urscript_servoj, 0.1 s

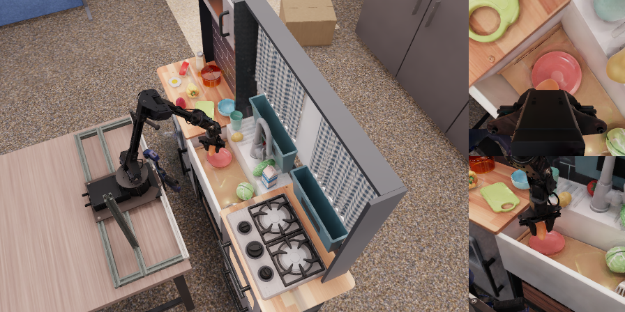R joints 9 22 30 5 35 -46, 296 53 -8, 4 5 -100, 78 -63 0, 29. Camera 27 -741 1214, 22 50 -84, 91 -42 -1
servoj([0.1521, 0.3924, 0.5178, 0.0816, 0.6080, -0.8008])
rq_move(117)

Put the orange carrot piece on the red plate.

servoj([0.1259, 0.4793, 0.4854, 0.1013, 0.5386, -0.8346])
rq_move(151)
